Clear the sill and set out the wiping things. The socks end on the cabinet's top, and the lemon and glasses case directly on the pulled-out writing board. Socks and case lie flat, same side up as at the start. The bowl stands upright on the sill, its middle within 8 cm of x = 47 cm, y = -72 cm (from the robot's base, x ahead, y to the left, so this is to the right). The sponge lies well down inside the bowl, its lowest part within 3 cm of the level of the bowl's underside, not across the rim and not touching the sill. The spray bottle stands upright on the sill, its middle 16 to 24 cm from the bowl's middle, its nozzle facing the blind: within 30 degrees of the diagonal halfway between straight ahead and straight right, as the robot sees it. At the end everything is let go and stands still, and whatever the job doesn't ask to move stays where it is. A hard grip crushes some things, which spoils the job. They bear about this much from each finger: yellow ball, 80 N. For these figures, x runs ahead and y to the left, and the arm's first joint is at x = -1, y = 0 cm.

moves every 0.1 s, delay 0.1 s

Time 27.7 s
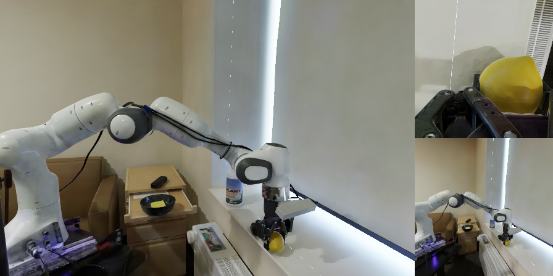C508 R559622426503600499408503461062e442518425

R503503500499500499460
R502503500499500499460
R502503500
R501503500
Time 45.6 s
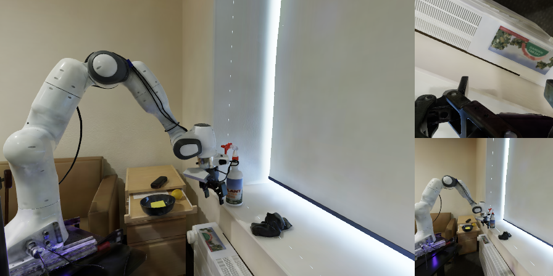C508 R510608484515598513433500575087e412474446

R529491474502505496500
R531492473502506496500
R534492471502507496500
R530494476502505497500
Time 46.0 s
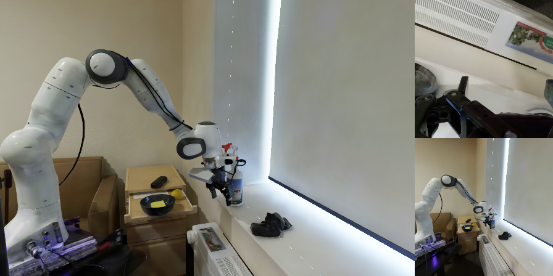C508 R517605475518597514438500579087e414474443

R532496475502505497500
R534498474502505498500
R538499471502506498500
R533502476502505498500
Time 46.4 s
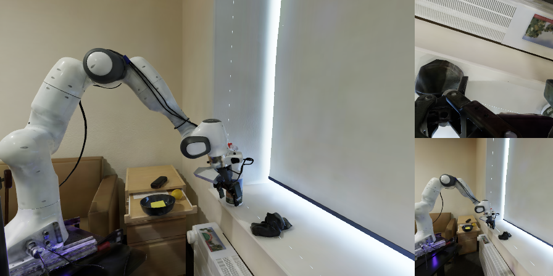C508 R525601467522597514444500583087e415475440

R533503476501505498500
R531504478501505498500
R530503480501505498500
R528503482501504498500
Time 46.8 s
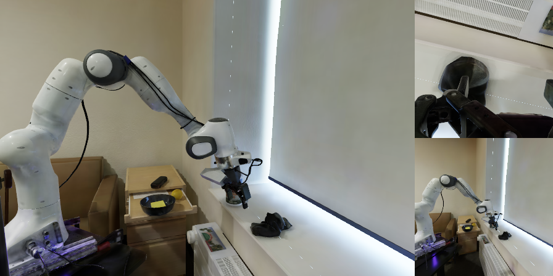C508 R532600459524596514448500586087e418476437

R525504485501503499500
R521504489
R519505491501502499500
R517505492
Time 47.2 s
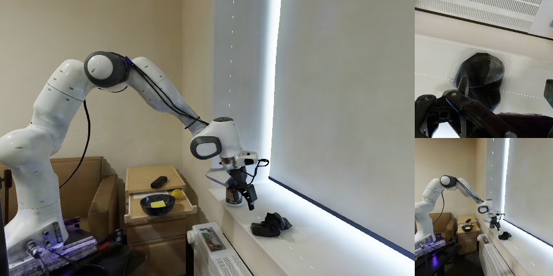C508 R537599454525596514451500587087e420478436

R516506492
R515506492500501499500
R515505492500502499500
R515505493
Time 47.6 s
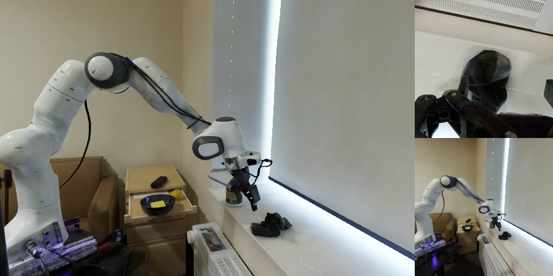C508 R540598452526595514453500588087e421479435

R513506495
R511506497
R509507498
R509507499
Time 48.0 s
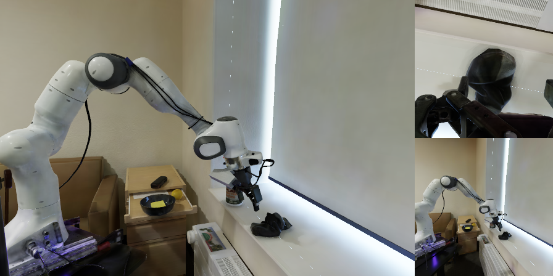C508 R541598450527595514453500588087e421479435

R508507499
R508507499
R507506499
R506505499
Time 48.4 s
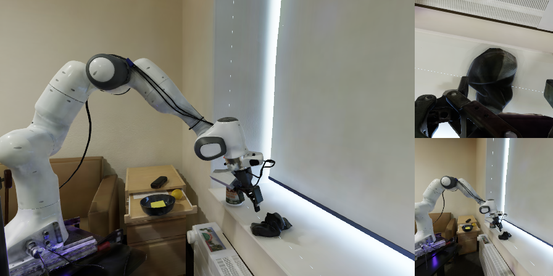C508 R542599450527595514453500589087e422480435

R504502500
R502500501
R500498502
R499498502
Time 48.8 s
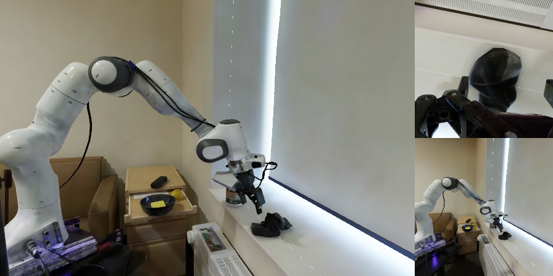C508 R543600450527595514454500589087e424482435

R498498502
R498499501
R498499500
R498499499
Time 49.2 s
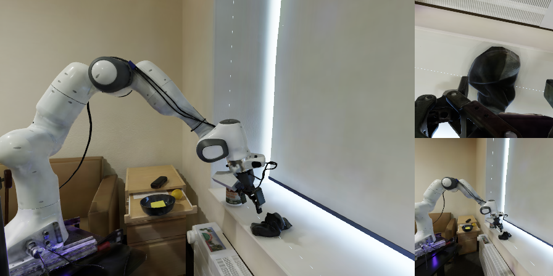C508 R543600450527595514454500589087e424482435

R498499499
R498499499
R498499500
R498499500
R502504501500501500462
R506509502500501500462
R513522503500501500463
R519534505500502499479
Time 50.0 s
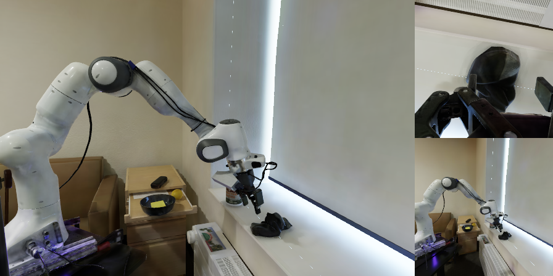C508 R543600450527595514454499589062e424482435

R523538505500502499495
R523540504
R520537503
R517531502
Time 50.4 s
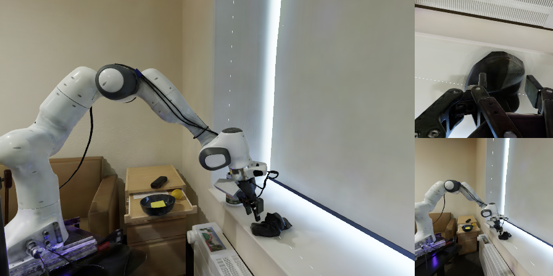C508 R546609452526595514456499590049e428488436

R514523501
R512518501
R510515501
R509514501
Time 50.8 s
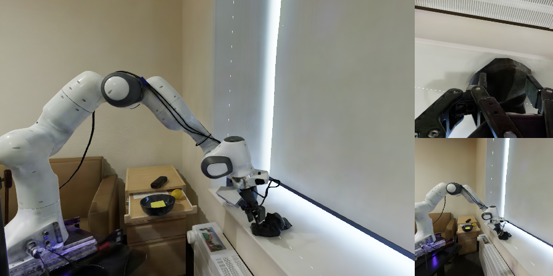C508 R547616452526595514456499590049e431493436

R509514501
R509515501
R509516501
R508515501
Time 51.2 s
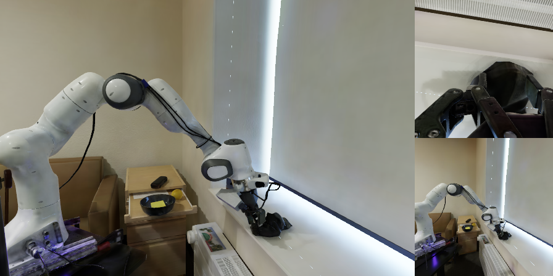C508 R548618452526595514457499590049e432494436

R508512501
R508509501
R508506501
R508505501
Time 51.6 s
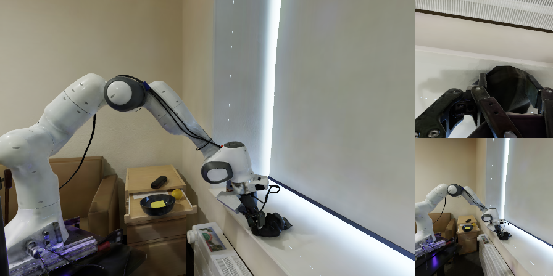C508 R548620452527595514457499590049e433496436

R507505501
R505505501
R503504500
R501501500
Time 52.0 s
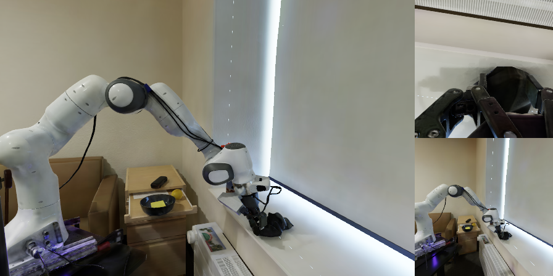C508 R549621452527595514457499590049e434497436

hold
R499498500
R499498500
R498498500
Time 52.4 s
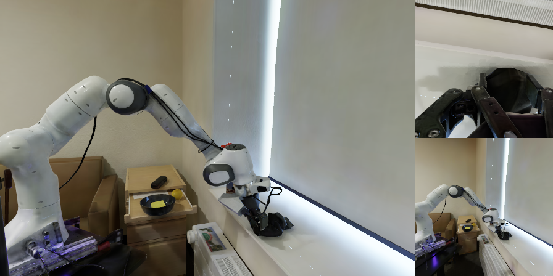C508 R550622452528595514456500590049e434498436

R498499500
R498499500
R498499500
R498499500
R498499500
R498499500500500500470
R498499500500500500470
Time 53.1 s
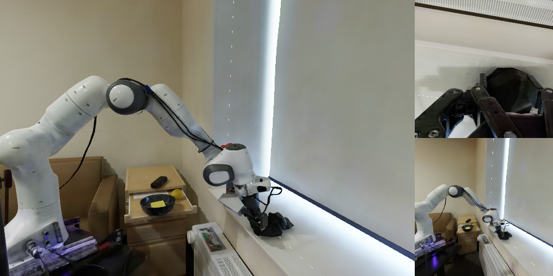C508 R550622452528595514456500590049e434498436

R498499500500500500471
R498499500500500501485
R498499500500500501485
R498499500500500501485
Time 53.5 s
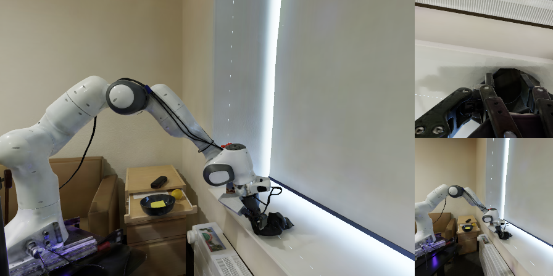C508 R550622452528595514456500590035e434498436

R498499500
R498499500
R498499500
R498499500
R498495500
R498490500
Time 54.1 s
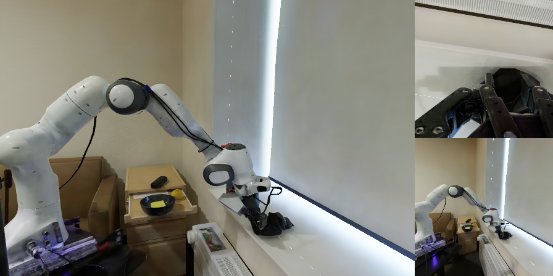C508 R550622452528595514456500590035e434498436

R499480499
R499471499
R498453498
R497440497
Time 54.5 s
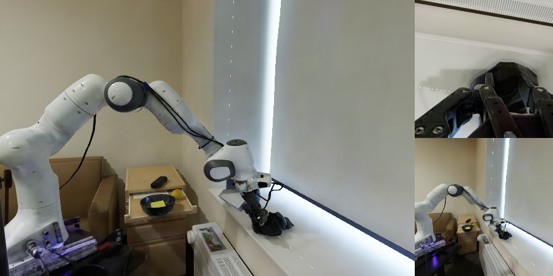C508 R551616453527595515455499589035e433495436

R496429496
R494424496
R493424496497502500490
R493426495497502500490
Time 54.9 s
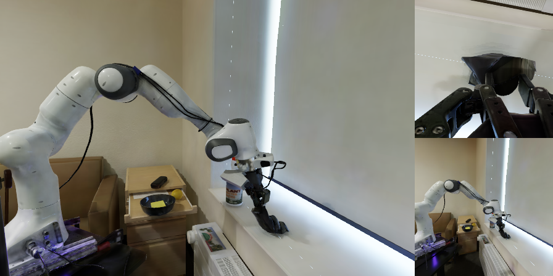C508 R551596453527595517454497589035e427486435

R494430494496502500490
R495434494496502500490
R497448493496503500490
R499461494496503500490
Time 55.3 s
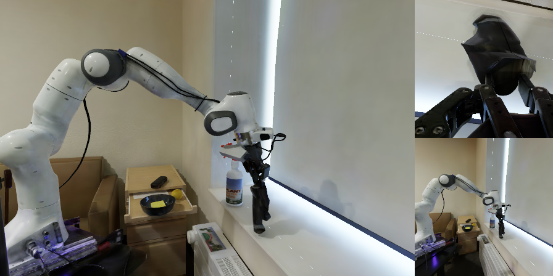C508 R550574453527595517454497589035e419477434

R502480494496503500490
R504493494496503500490
R506501494496503500490
R506502495496503500490
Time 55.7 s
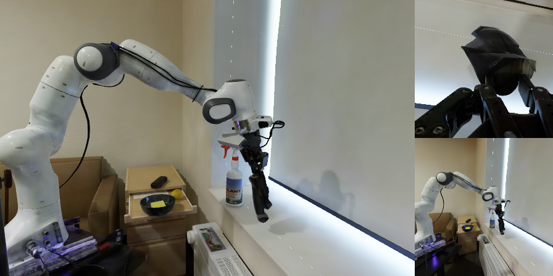C508 R548566453527595518454497589035e415473434

R507502495496503500490
R507502496497502500490
R507502498
R506502499
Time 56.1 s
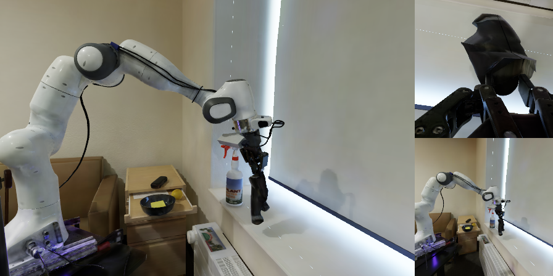C508 R548566452527595515456499590035e415473434

R506502499
R504502500
R502501500
hold
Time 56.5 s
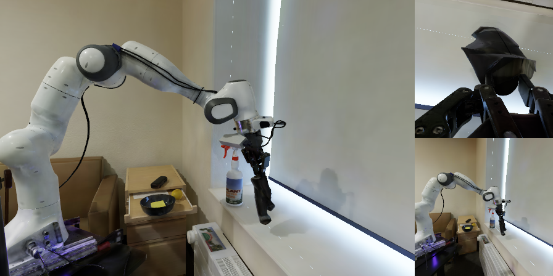C508 R550566452527595514456500590035e416474434

hold
R499498500
hold
hold
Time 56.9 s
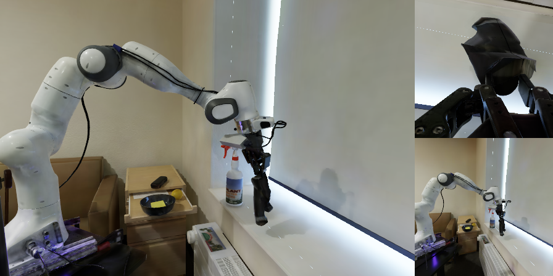C508 R550567452527595514456500590035e417475435

hold
hold
hold
hold
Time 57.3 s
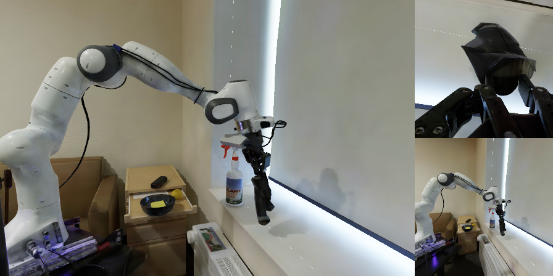C508 R550566452527595514456500590035e417475435

hold
hold
hold
hold
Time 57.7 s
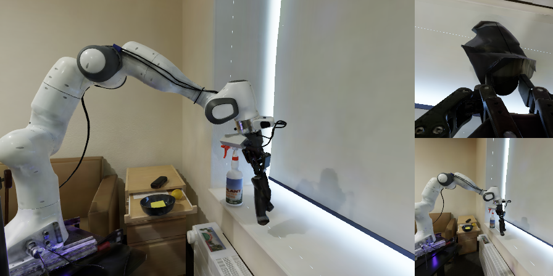C508 R550566452527595514456500590035e417475435

hold
hold
hold
hold
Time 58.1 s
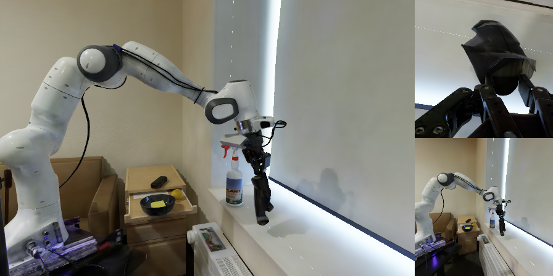C508 R550566452527595514456500590035e417475435

hold
hold
hold
hold
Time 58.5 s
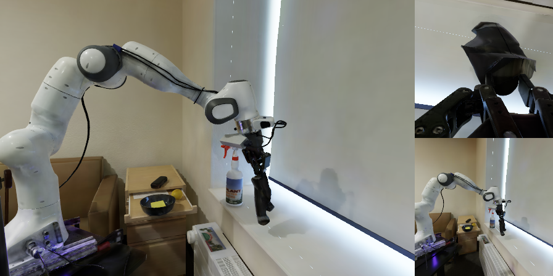C508 R550566452527595514456500590035e417475435

hold
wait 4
R498501500
hold
hold
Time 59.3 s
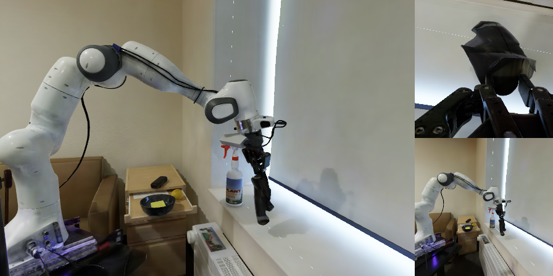C508 R550566452527595514456500590035e416474434

hold
hold
hold
hold
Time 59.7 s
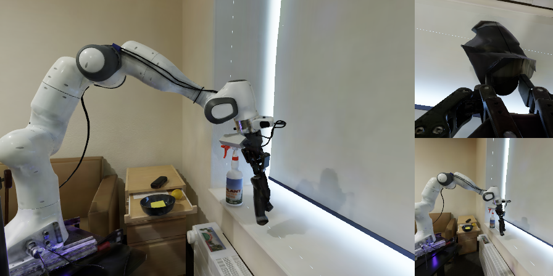C508 R549566452527595514456499590035e416474434

hold
R499500503
R496500505499501500490
R488500511499503501490
R481499516499506501490
R471498524498508503490
R465497528497510503490
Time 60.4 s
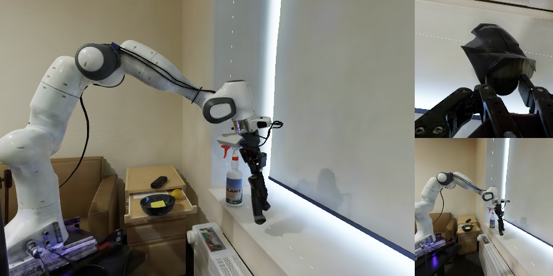C508 R546567454525596513459498591035e414473435

R470497522497508502490
R468497521497509502490
R467497519497510503490
R464498521497511504490
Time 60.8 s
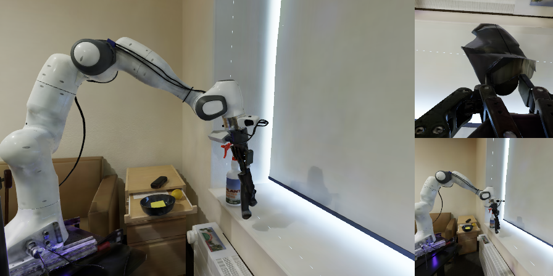C508 R537566463523597510467498594035e409469438

R472498515498508503490
R470497517498508503490
R468497517498509504490
R463497521497511504490
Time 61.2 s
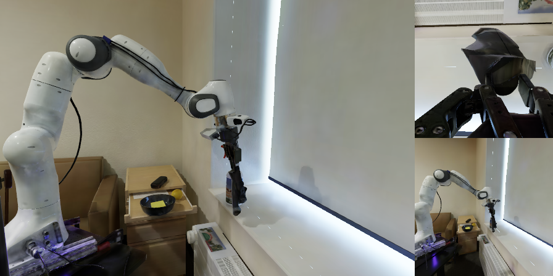C508 R528566470520598507475498597035e403466439

R469496518497509504490
R468495520498509504490
R467495520498510504490
R464496522498511504490
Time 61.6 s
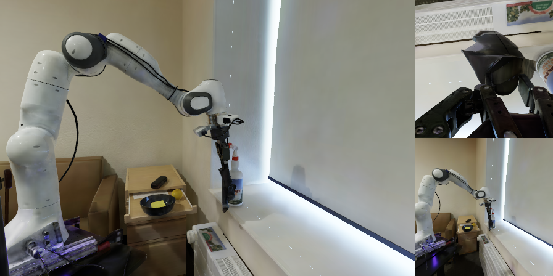C508 R518566477516599504484498599035e399463440

R470496518498509503490
R469496520498509503490
R468495520498510504490
R464495523498512504490
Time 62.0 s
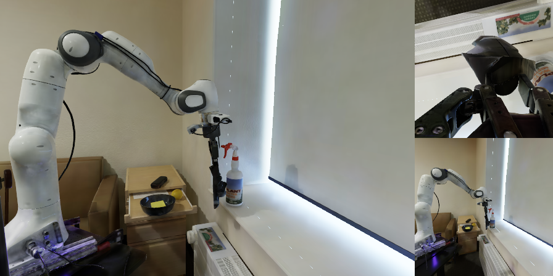C508 R508565484512599502493499600035e394462440

R471495519498509503490
R470495521499509503490
R468495522499510504490
R465495525499511504490
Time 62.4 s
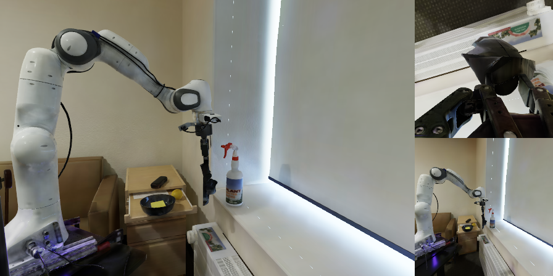C508 R498565491508600501503499600035e391460441

R471495521499509503490
R470495523500509503490
R468495524500510504490
R464495527500512505490
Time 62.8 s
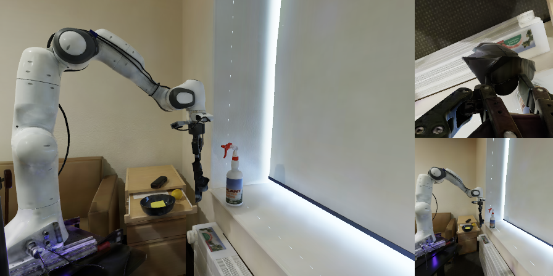C508 R488565498503600500513500599035e388459441

R470495524501510504490
R469495526502510504490
R467495527502511505490
R462495530503512506490
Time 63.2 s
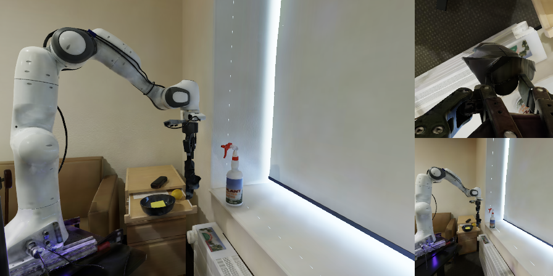C508 R479564505500600499522501598035e386459441

R468495527503510505490
R467495528503511505490
R466495529503512505490
R462495532504513506490
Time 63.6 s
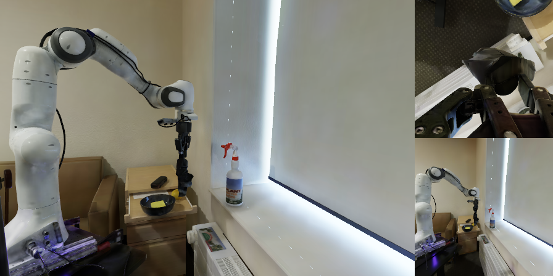C508 R470564512496600500531501595035e383458442

R468495528503511505490
R466495528504511505490
R465496529504512506490
R461496532504513506490
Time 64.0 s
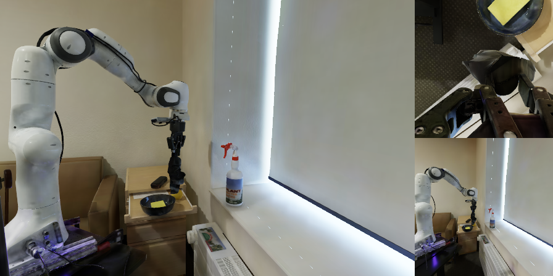C508 R460564520492600503541501591035e381458442

R468496527504511505490
R467497528504511505490
R465499529505512506490
R462500532505514506490
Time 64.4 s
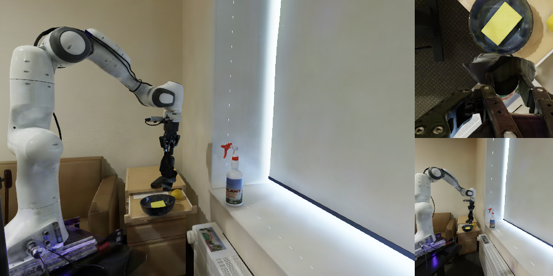C508 R450564527488599506550501586035e380457442

R469500528505512505490
R469501529506513504490
R468502530506514504490
R465503532507515505490
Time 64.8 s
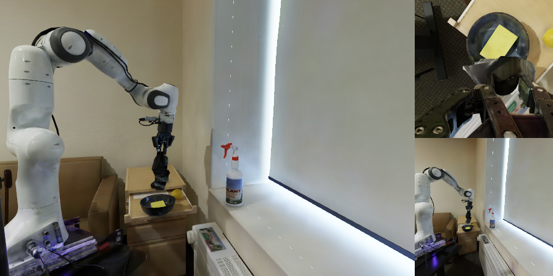C508 R440565534483598510560502580035e378457442

R470502528506513504490
R469504528506513504490
R468505529507515504490
R464507532507516504490
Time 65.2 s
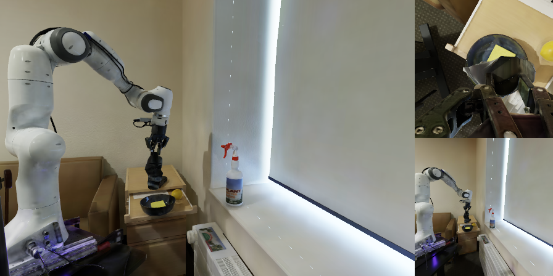C508 R430567541481597516569502573035e376457443

R470506526506514504490
R469507526507514504490
R469509527508515504490
R467511529508517504490
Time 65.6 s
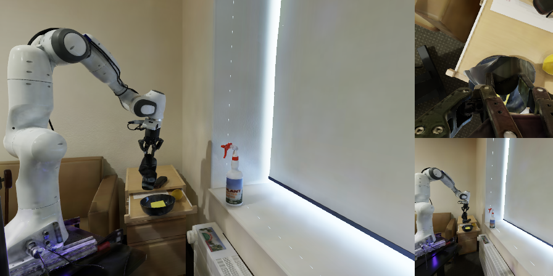C508 R420571548480595523577501563035e375457444

R472509524506514503490
R471510525506514503490
R471510529507515503490
R469513532508516504490
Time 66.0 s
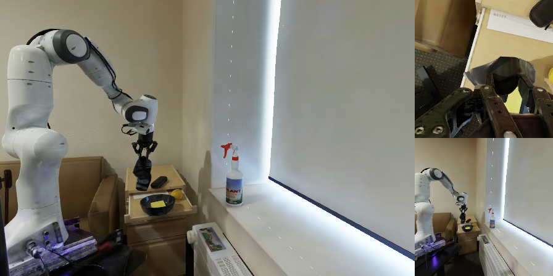C508 R410575554481593530585500553035e373457445

R475512528506513503490
R476516531505512503490
R478518537505512503490
R476522543506513503490
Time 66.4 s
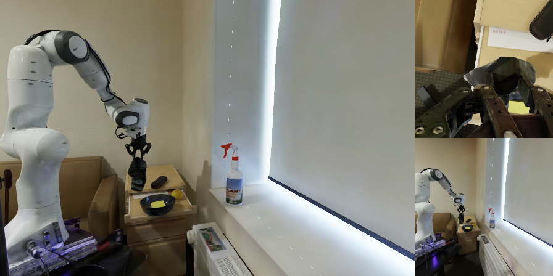C508 R401578560483591537590499543035e371457446

R481521539504511503490
R483522543503508502490
R486520548503507502490
R487519556503506502490
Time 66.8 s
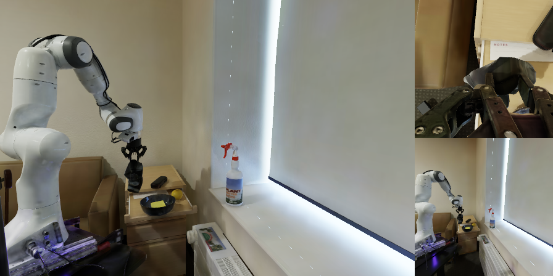C508 R394583567485590541593499536035e371459452

R490517551503506503490
R490518554502505502490
R491518556502504502490
R491518561502503501490
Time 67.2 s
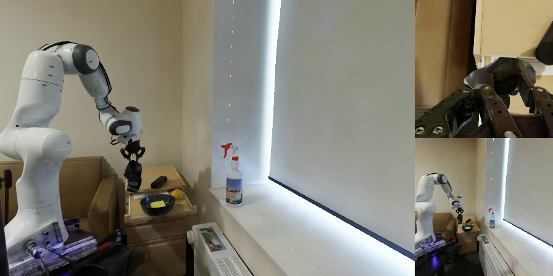C508 R389586578485589543594500533035e372463460

R494516553
R495516555
R495515556
R494514560
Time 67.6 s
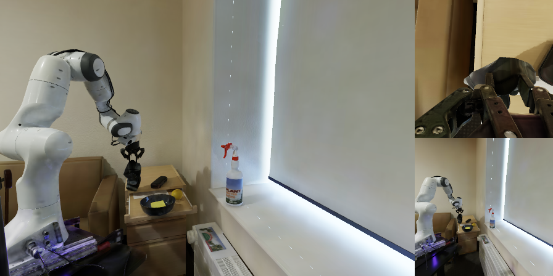C508 R385589589484588544595501533035e373467469

R495513553
R494515553
R493517554
R492517558
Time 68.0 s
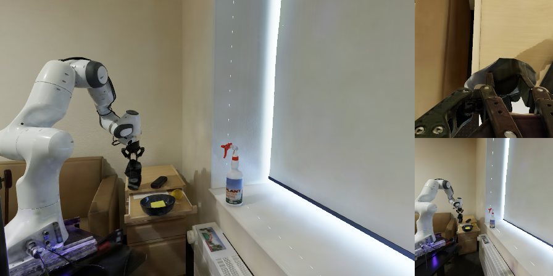C508 R382590601485588545595500532035e372473476

R494516550
R494522551
R494527551
R493531553
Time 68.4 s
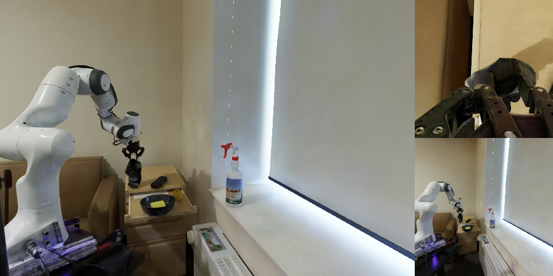C508 R378592613485588545595500532035e371480484

R495529547
R495535545
R495540543
R494544544
